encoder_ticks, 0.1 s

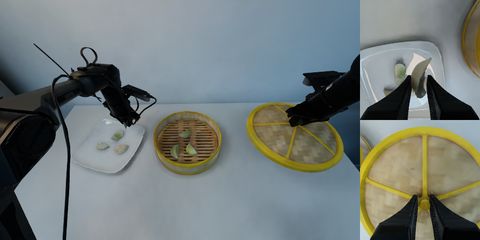R joints -6 85 -70 4 61 -13, 333 -316 194, 31 4 -95, 10 -100 -1, 18. L joints -8 116 -94 1 64 19, 433 234 110, 15 4 -99, -46 -88 -11, 22. Camera 17 15 549, 69 3 -73, -1 -100 -4
1975,3015,1257,2095,2744,1896,18,1956,3366,977,2055,2780,2261,22

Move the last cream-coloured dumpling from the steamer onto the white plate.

1975,3015,1257,2095,2744,1896,0,2033,3374,968,2022,2795,2326,0
